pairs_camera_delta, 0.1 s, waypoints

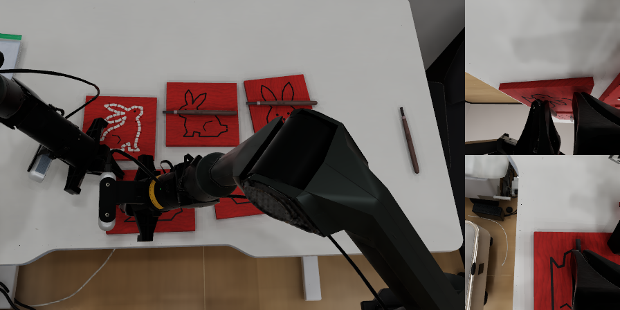R -191 85 835, -61 19 77, -4 -98 22, 7. L -216 36 857, 54 50 68, 21 -86 47, 0. Camera 851, 9 -37 -92

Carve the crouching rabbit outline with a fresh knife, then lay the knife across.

R: position x=-7 y=-7 z=+0 rotation rx=+0.9 ry=-1.2 rz=+1.2 grip=-7 | L: position x=-2 y=+3 z=+4 rotation rx=+0.3 ry=-1.1 rz=+0.5
